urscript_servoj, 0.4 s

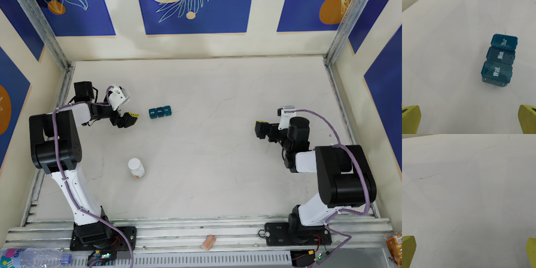R joints 1 89 22 39 -11 6, 381 -271 68, 87 20 -46, 13 -98 -17, 93. L joints 10 115 69 -10 50 56, 461 251 72, 48 -69 -55, -85 -51 -9, 81. Camera -178 -11 956, 50 0 -86, -2 -100 -2
servoj([0.0178, 1.5534, 0.3846, 0.6872, -0.1887, 0.1072]) # right
rq_move(0) # right
servoj([0.1719, 2.0021, 1.1976, -0.1815, 0.8710, 0.9805]) # left
rq_move(33) # left

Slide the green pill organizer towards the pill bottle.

servoj([0.1442, 2.2318, 1.5725, -0.7292, 0.9693, 1.3628]) # left
rq_move(49) # left
